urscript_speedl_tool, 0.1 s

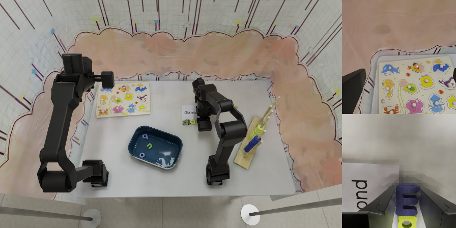R 171 928 476, 11 99 0, 4 -1 -100, 21. L -297 664 532, -1 64 77, 100 1 0, 86. Camera 954, 1 88 48, 100 -2 0

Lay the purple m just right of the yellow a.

speedl(in_tool([-0.003, -0.003, 0.011, 0.00, 0.00, 0.00]), a=5) # right
rq_move(204) # right
speedl(in_tool([0.000, 0.000, 0.000, 0.00, 0.00, 0.00]), a=5) # left
rq_move(0) # left
